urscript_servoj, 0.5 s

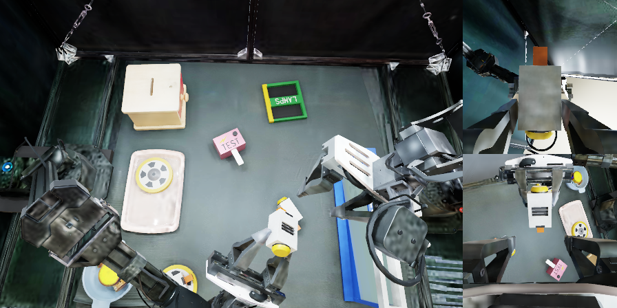R joints 12 -17 4 7 69 -60, -103 -101 339, -22 51 -83, 36 83 42, 60. L joints -37 44 -9 120 105 -90, -156 -44 273, 63 -55 55, 35 83 43, 40. Camera -201 28 784, 36 2 -93, 4 -100 -1
servoj([0.2032, -0.3025, 0.0736, 0.1154, 1.1963, -1.0408]) # right
rq_move(15) # right
servoj([-0.6450, 0.7699, -0.1642, 2.0936, 1.8352, -1.5775]) # left
rq_move(96) # left

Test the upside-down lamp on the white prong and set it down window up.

servoj([0.1892, -0.2638, 0.0702, 0.1545, 1.1573, -1.0885]) # right
rq_move(13) # right
servoj([-0.6309, 0.7558, -0.1486, 2.1458, 1.8461, -1.5729]) # left
rq_move(255) # left
